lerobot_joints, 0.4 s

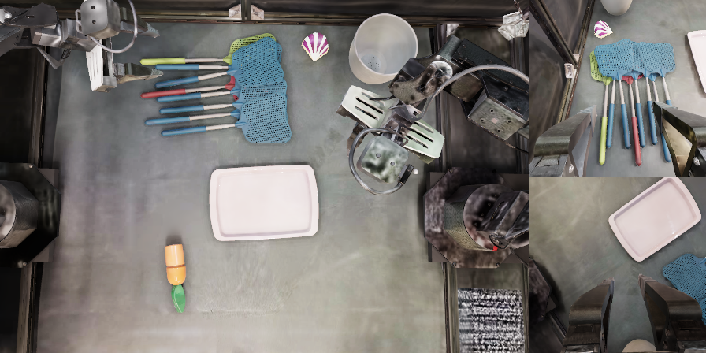R joints -36 -11 20 24 85 -98, 97 -186 218, -36 20 -91, 50 87 -1, 26. L joints 62 -4 36 -67 44 101, 282 158 162, 8 -80 -60, -100 -10 -1, 64. Camera 0 -9 854, 10 -4 -99, 1 -100 4
{"right_j1.pos": -35.9, "right_j2.pos": -11.4, "right_j3.pos": 19.9, "right_j4.pos": 23.7, "right_j5.pos": 84.6, "right_j6.pos": -97.8, "right_grip.pos": 40, "left_j1.pos": 61.7, "left_j2.pos": -4.0, "left_j3.pos": 36.0, "left_j4.pos": -67.3, "left_j5.pos": 43.9, "left_j6.pos": 100.9, "left_grip.pos": 98}

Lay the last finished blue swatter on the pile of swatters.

{"done": true}
